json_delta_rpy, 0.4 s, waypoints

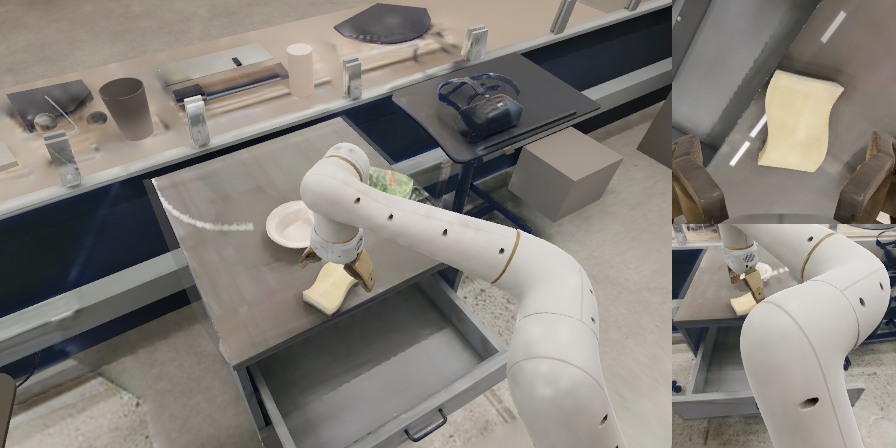R 655 98 68, 1 1 -100, 78 63 2, 131. Camera 179 329 782, 62 -30 -72, -45 -89 -1

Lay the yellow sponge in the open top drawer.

{"arm": {"position": {"x": 4.1, "y": 6.1, "z": -5.4}, "rotation": {"roll": -0.2, "pitch": 0.7, "yaw": 1.3}}}
